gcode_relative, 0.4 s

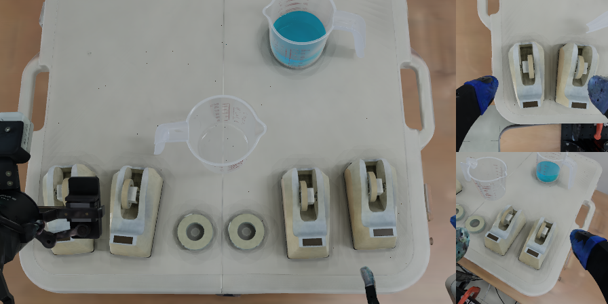R 222 -173 191, 81 40 -43, 47 -88 6, 93. L 296 204 137, 51 -4 -86, -1 -100 4, 85. Camera 157 -10 733, 29 3 -96, 0 -100 -3

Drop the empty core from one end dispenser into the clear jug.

T2 G91 G1 X7.4 Y8.5 Z-29.6 A1.4 B4.3 C3.7 S29.0
